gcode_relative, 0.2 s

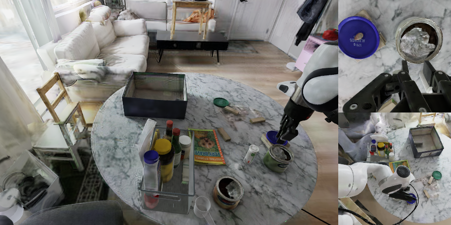R 453 -174 125, -1 0 -100, -47 88 1, 29. Camera 369 454 597, 59 -51 -63, -63 -78 5

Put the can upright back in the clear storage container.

G91 G1 X-0.5 Y-1.4 Z-0.5 A0.0 B0.0 C0.0 S29.1
